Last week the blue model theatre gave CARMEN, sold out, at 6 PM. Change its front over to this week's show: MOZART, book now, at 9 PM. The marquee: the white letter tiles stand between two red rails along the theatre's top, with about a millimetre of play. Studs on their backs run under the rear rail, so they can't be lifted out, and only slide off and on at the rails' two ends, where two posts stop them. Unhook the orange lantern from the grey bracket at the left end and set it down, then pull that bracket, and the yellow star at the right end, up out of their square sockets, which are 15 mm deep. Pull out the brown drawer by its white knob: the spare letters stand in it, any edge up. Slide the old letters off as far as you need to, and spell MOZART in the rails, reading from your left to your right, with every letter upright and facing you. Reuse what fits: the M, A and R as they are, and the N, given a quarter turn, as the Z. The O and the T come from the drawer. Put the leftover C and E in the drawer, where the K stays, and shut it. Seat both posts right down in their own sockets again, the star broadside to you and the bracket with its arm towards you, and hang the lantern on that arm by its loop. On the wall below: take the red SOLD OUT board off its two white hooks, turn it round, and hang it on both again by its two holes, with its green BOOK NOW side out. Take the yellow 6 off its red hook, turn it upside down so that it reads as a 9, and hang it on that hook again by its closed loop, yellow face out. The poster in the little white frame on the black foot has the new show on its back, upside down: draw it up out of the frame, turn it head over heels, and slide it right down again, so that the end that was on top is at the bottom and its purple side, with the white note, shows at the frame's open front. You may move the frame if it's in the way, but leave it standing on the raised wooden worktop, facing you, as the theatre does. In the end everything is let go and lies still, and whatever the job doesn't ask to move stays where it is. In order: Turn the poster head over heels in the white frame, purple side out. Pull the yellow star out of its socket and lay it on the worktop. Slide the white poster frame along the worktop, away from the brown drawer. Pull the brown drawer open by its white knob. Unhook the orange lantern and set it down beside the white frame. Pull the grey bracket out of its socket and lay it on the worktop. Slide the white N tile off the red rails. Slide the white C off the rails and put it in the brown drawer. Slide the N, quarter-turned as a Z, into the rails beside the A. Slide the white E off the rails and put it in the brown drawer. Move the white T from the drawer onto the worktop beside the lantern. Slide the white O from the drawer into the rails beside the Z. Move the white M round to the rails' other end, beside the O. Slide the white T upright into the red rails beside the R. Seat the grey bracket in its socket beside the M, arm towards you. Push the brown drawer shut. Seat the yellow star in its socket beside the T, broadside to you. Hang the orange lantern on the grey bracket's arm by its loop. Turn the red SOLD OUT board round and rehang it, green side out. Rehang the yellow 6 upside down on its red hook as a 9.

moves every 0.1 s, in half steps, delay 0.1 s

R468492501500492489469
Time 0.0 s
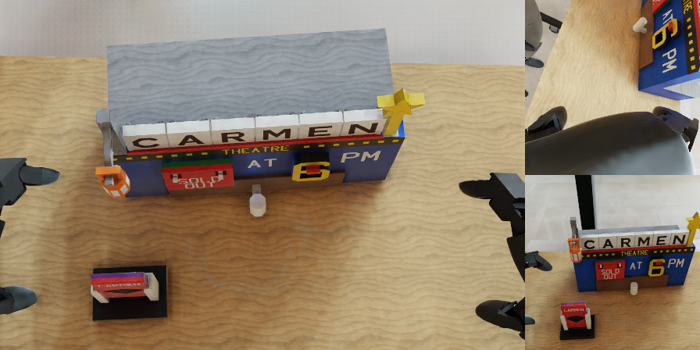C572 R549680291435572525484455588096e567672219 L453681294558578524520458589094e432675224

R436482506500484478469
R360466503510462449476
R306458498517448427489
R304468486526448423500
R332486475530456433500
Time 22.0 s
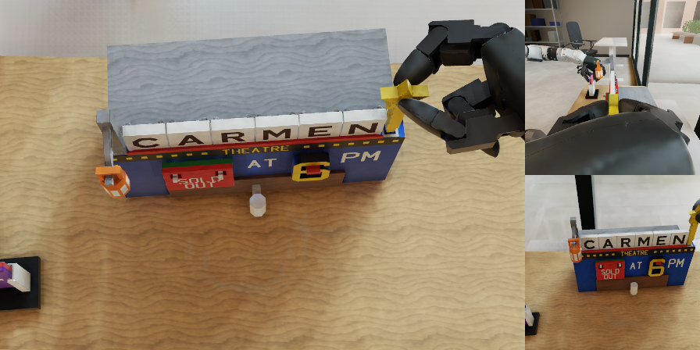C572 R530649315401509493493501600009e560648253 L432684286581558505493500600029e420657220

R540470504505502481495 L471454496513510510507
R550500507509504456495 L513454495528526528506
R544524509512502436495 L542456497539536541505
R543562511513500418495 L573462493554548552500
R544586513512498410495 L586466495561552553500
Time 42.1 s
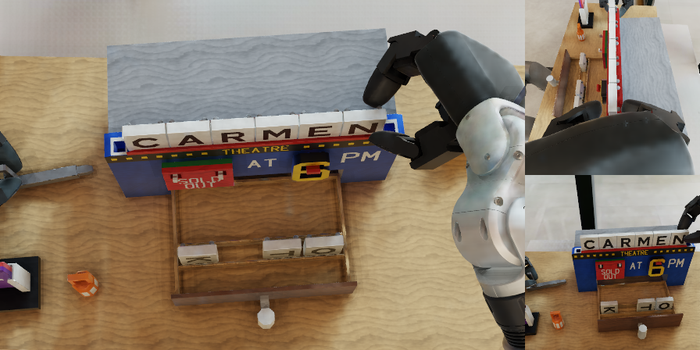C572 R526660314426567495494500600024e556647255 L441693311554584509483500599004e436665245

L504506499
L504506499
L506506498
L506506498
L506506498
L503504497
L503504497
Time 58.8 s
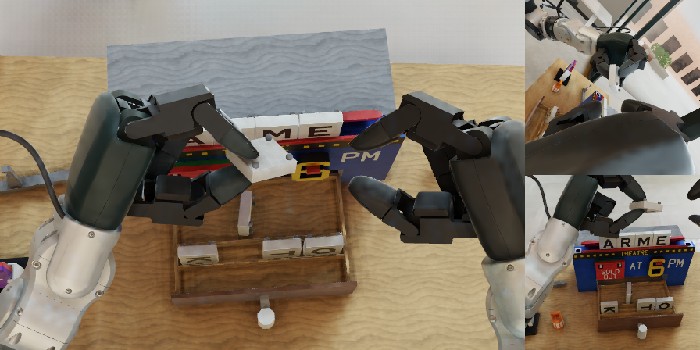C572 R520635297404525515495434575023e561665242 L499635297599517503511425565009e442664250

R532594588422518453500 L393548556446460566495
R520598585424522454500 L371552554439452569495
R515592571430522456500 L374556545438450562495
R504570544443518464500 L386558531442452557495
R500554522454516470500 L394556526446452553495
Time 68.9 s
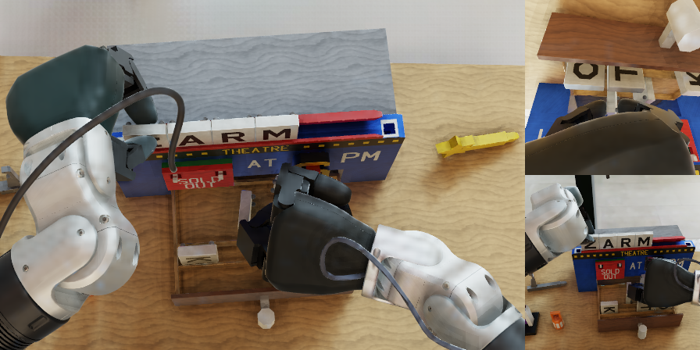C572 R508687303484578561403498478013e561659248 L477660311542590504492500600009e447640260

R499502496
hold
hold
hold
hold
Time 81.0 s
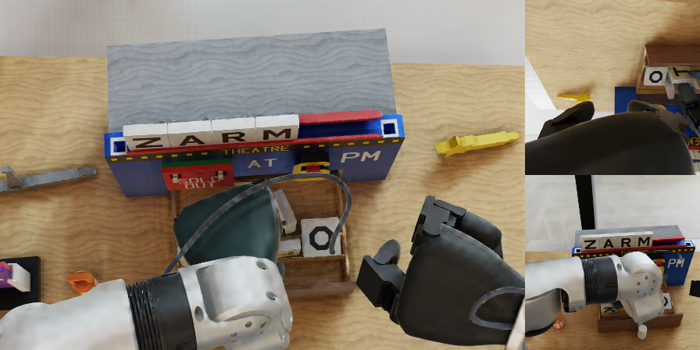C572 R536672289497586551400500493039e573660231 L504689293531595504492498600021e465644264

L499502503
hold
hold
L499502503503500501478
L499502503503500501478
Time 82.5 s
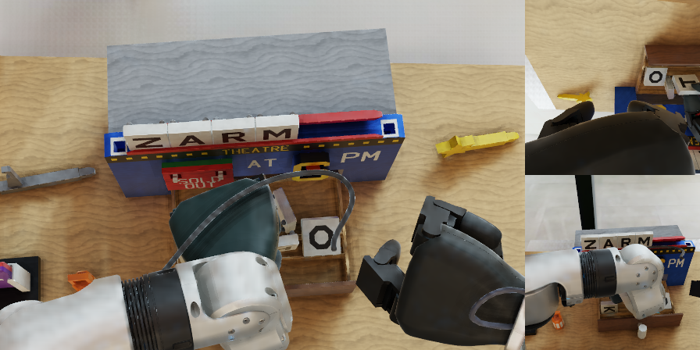C572 R536672289497586551400500493039e572661232 L503683293529595507492495600010e463641264

R410560517 L449450500506510489493
R384582521 L418460516510514487493
R409566514503498497500 L377474515512508498493
R453538505506498493500 L358480505511504506493e379464442
R491514504504500494500 L373510489501496513493e406466444
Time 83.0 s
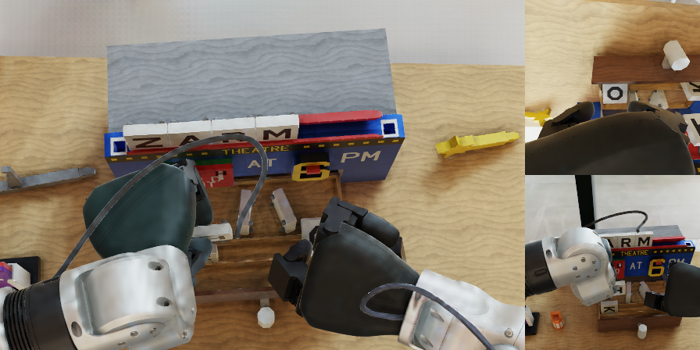C572 R518684291494587549400497493039e563670236 L488676294534594507495494600010e448641261

R491506499 L401546478488494513493
R493502498 L464570484482500503493
R493500498 L493566498488500496493
R493500498 L513552506495502493493
R493500498 L507536508
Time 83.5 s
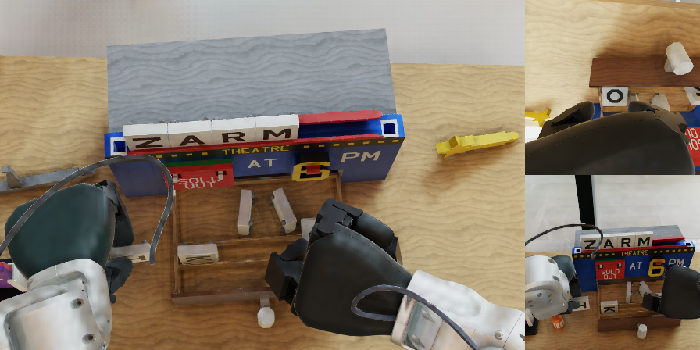C572 R517685292497586551400499494039e562670236 L470684291528596502493500600010e436639254

R496500500 L502526506
L500522504
L500514504
L500504504
hold
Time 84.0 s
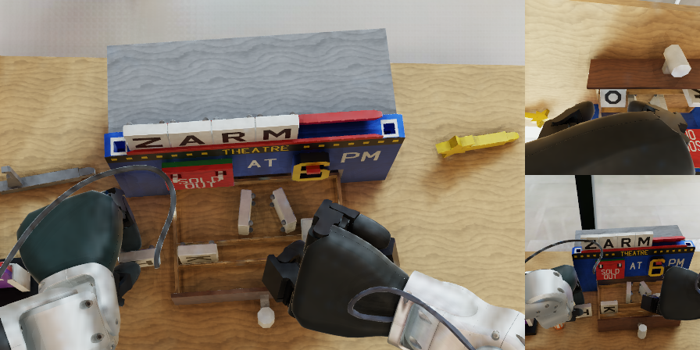C572 R517686292496586551400500493039e562670236 L471691292530595501493501600010e436643254

hold
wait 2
R499514509
R498526518503500501500
R499538524
R499540526
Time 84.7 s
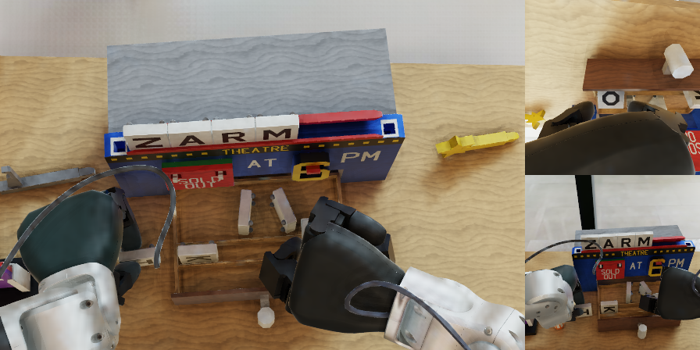C572 R516688293495586552400499492039e561671237 L471691292530595501493501600010e436643254

R501530525
R503518525
R503508514
R502506506e507490506
Re507492502
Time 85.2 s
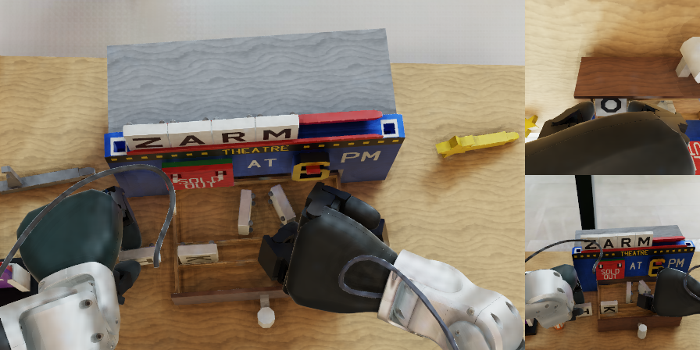C572 R516692298496585552400500493039e559671239 L471691292530595502493501600010e436643254

hold
hold
hold
hold
hold
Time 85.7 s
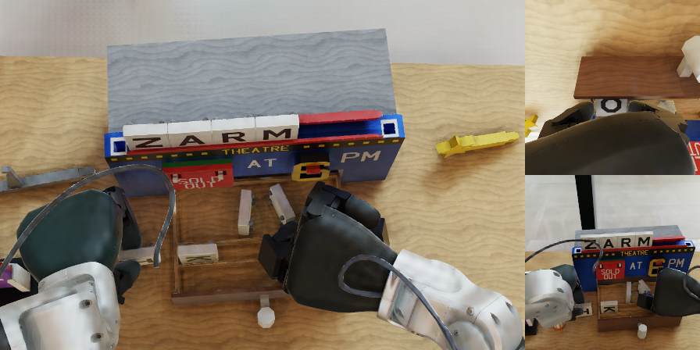C572 R516692298496585552400499493039e560670239 L471691292530595502493501600010e436643254

R500502500500500500483
R502504499498500501483
R502504499498500501487
R499504498497498499492
R499504498499500498492
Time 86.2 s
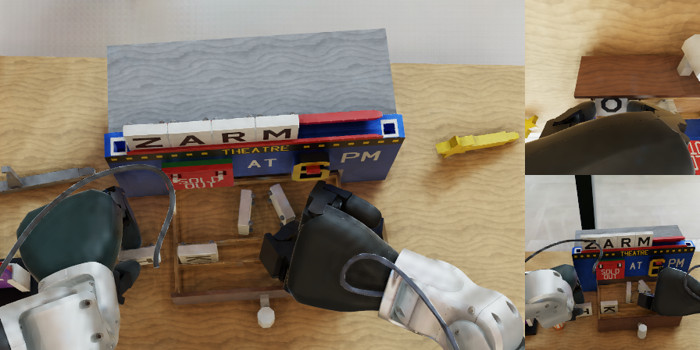C572 R516692298495585552400499493035e560670239 L471691292530595502493501600010e436643254

R499504498499500498492
hold
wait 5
R500490496 L500500500503500501519
R501478491 L500500500503500501519
R501456485 L493474498500500500515
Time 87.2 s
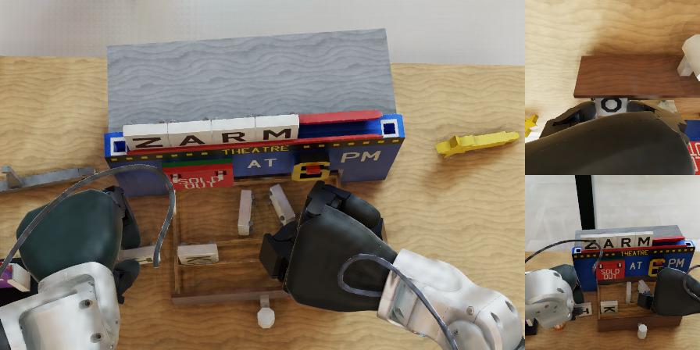C572 R516692298497585552400500494035e560670239 L471691292530595503493500600012e436643254

R499438481 L486446497499500498510
R498400488518512525490 L492434495500496477508
R496368495537526546490 L503442490502494456506
R488344513550538562490 L523444493506488427505
R483332528553544565490 L542440497509484407505
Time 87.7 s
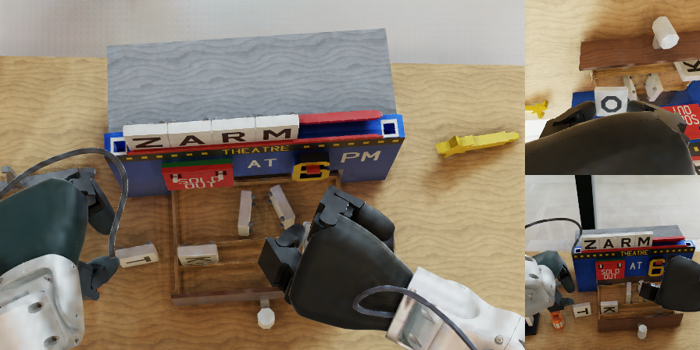C572 R515677294490580559401487501035e561671236 L467681292543590507487499599020e431638249

R482336531552544562490 L556438502510482398505
R485346527549544554490 L562436504510482399505
R490360513548538548490 L564438505511482406500
R493376498545532545490e453504527 L562442506508480411500
R498422488532520528490e481500512 L564444505505480414500
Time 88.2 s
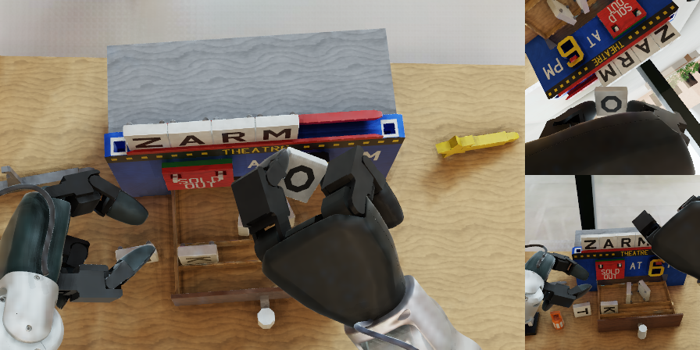C572 R510646299483549586418444515035e550677239 L478671292588542521474507596021e425643241

R501454485521510515490 L563446503504482415500e514568508
R502480489511504506490 L561446502504480415500e523580508
R502488495508502503490 L556444502504480417500
R502492499 L552438501505478419500
R500492500e513492506 L551444498502480418500
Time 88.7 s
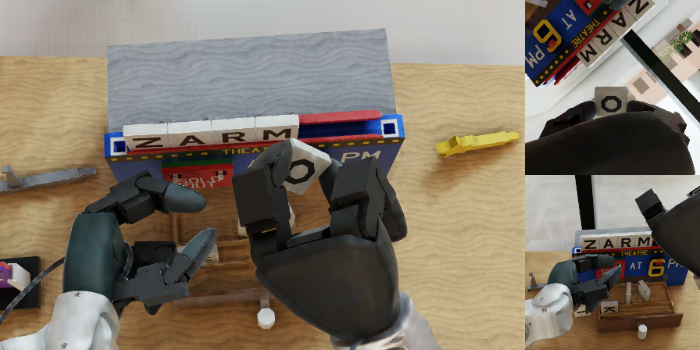C572 R509639297484538591425436514035e547677240 L490663293593490534469523592021e428656242

R502494499e517490504 L545446495501480420500
R500494500 L540446493500480423500
R499494498 L526454494497482437500
R500494500 L517464494498486449500
R500496500 L508478493499490468500
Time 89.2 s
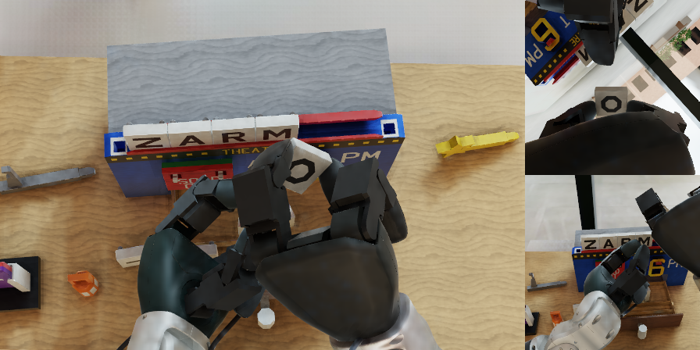C572 R510638297485536592425435513035e549676240 L501651292564439547475542587021e444673245

L506484493498494479500
Re514490503 L503492492500498489500
Re514492503 L504498494500502494500e510512492
L504500494
L504498494
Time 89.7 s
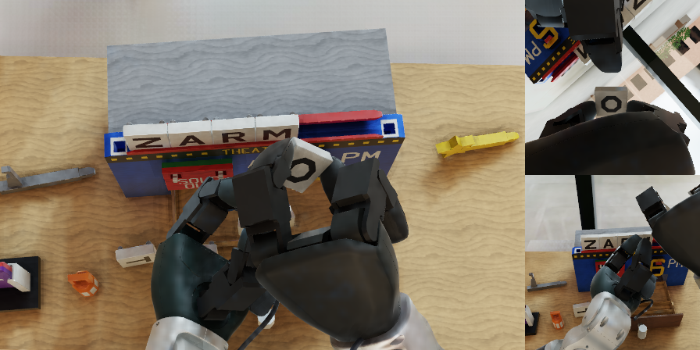C572 R510638297485535592425435512035e551675241 L501648292554433551476545586021e449676244

L506498493
L506498493
L506500493
L504500494
L504500494
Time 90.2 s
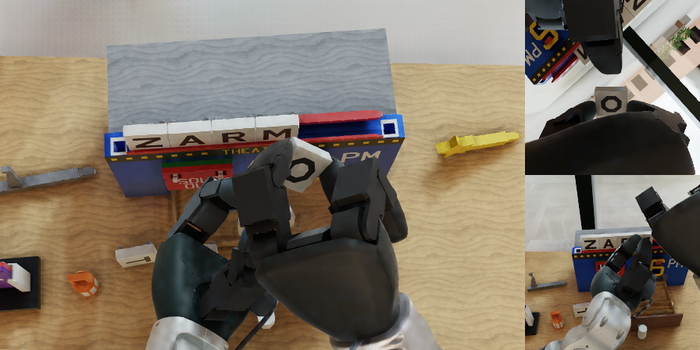C572 R510638297485536592425435513035e551675241 L502648292554432550477545586021e449676244

L503500497
hold
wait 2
L512488508496496501500
L524476517496490501500
L528468523496492501500
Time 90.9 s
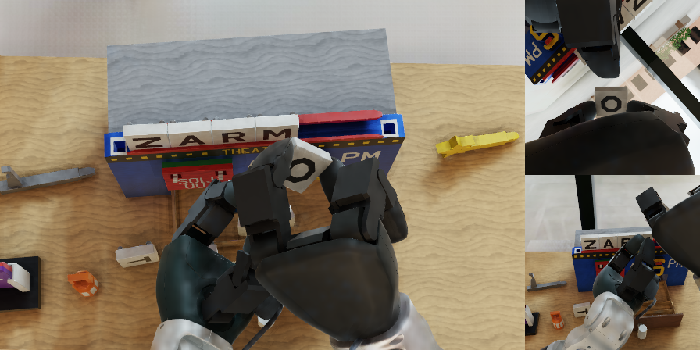C572 R509638297485536592425435513035e551675241 L504647292554433551477546586021e451676245

L522472528499492503500
L509484522
L502496512
L496500506
L497498503
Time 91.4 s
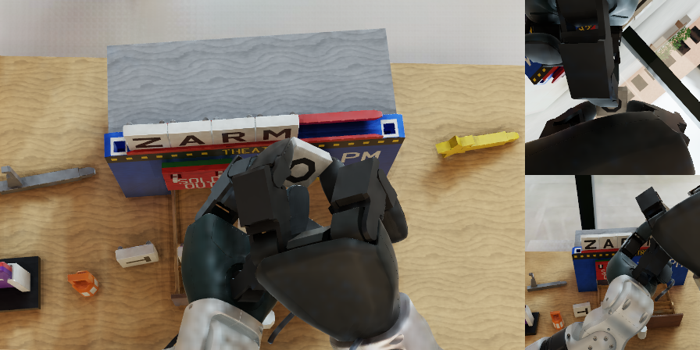C572 R510638297485536592425435513035e551675241 L508643295553433553474546585021e456674250

L497498503
L499498503
hold
hold
L499498503500500500478
L501500502500500500478
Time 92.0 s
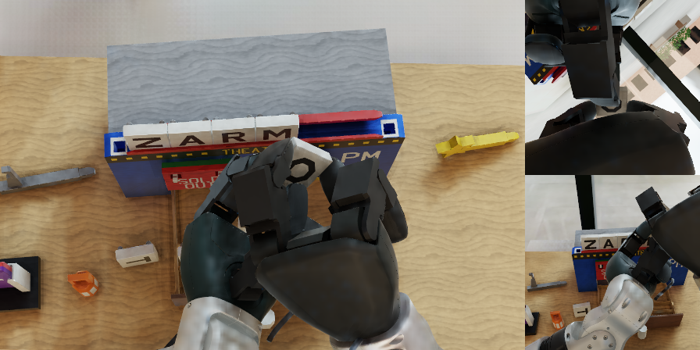C572 R510638297485536592425435513035e551675241 L507643295552433553473547584021e456673250

L500500500500500500485
L500500500500500500495
L498500501500500500495
L500500500500500500495
R500500500500500500514
R500500500500500500514
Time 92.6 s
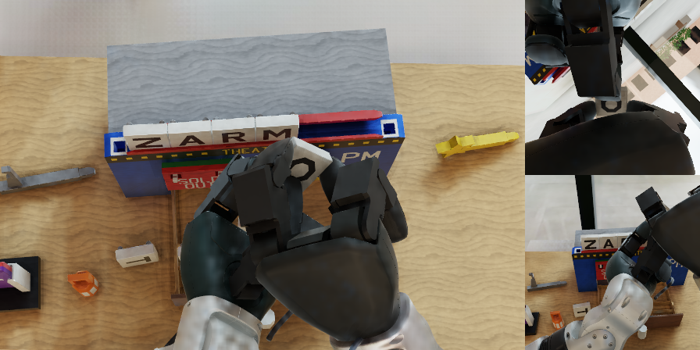C572 R510638297485536592425435513035e551675241 L507643295552433553474547584009e456673250

R504490473500500500510
R510480443500500500507
R521478432488492507506
R530486439476484516505e543488479
R542502464451476530505 L497500508508506514495
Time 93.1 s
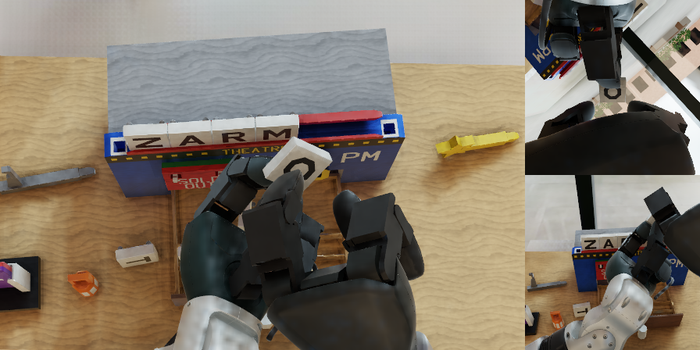C572 R511635290484537592426435513039e553675239 L507643295552434553473547584009e456673250

R551512482432472541505 L492500518514512531495
R549518505419478546505 L483500528521520554495
R543522518416484543500 L479500529523524566495
R531524531419494540500 L464500529524524579495
R524526540421500535500 L454500526522522584495
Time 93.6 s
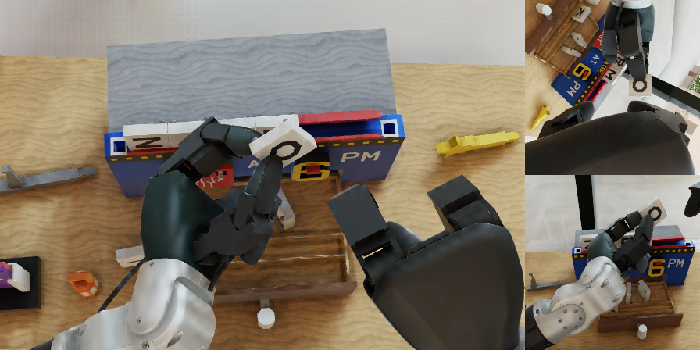C572 R521637288456568559442428538039e561669239 L503642300578449538471524593009e444663252

R514530548422508532500 L428498526517520599495e430402486
R509536552422512530500 L410500522513518611495e442394477
R501542558421518528500 L401502517505514607495
R496546562420522527500 L404506513501506598495
R484550569418530527500 L409520509494502590495
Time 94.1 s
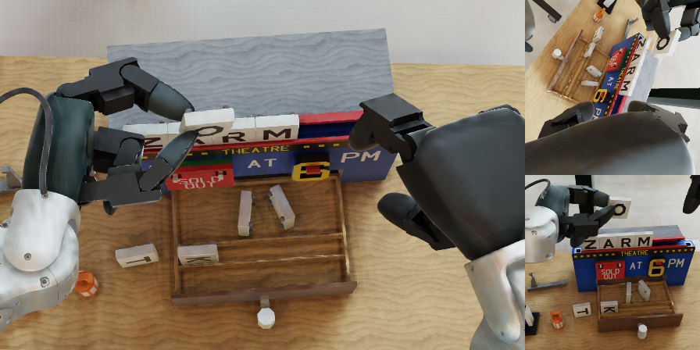C572 R522642298440577520461449577040e557662248 L487640304597514520482491598009e431641249

R477556573416536528500 L406522511493498586495
R472558571423540523500 L408524512489496588495
R470558565433542520500 L411528513487494589495
R480542542457532510500 L418536516484490587495
R493526522477520502500 L425542518484490587495
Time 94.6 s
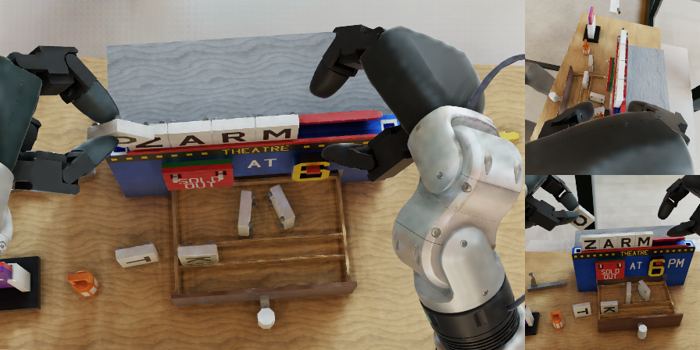C572 R515651311427569496485490598040e546654258 L473643305573567514494487599009e431628247

R504508511495510498500 L444550522481488584495
R500498506 L456554525481488584495
R500496504 L478554526482486569495
R501494502 L489548526487486556495
R501494502 L499534520496488529495
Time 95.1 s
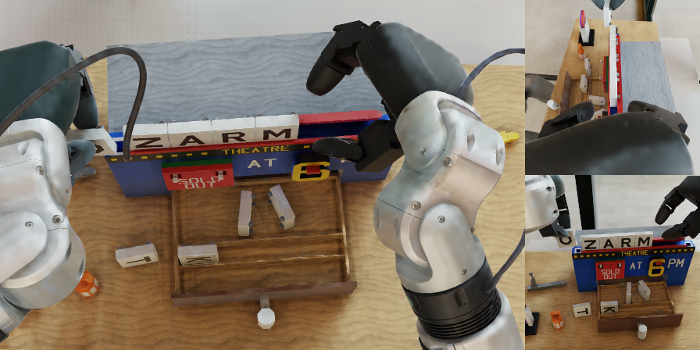C572 R514655313425566494494501600040e542653260 L467655308517598500498500600009e442622254

R501494502 L503520514504490509495
R501496502 L500504511506492500495
L500496506506494498495
L495496504
L495496504
